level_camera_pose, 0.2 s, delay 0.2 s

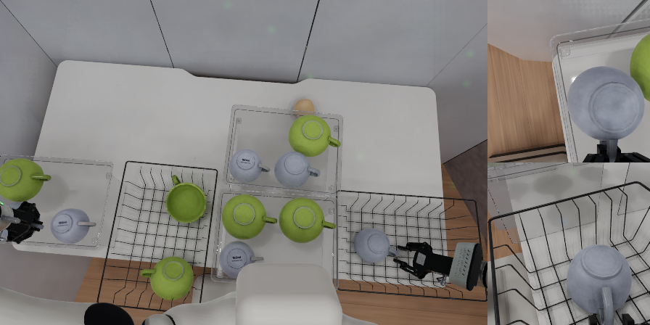R 415 991 46, -60 76 26, 40 0 92, 32. L -486 861 107, -1 100 -1, 23 1 97, 10. Camera 1032, 0 96 29, 100 0 0
R604748262440576526540500592032 L378715277499600499523501597010

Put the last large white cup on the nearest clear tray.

R602750262440576526540500592032 L379717277499600499523501597000
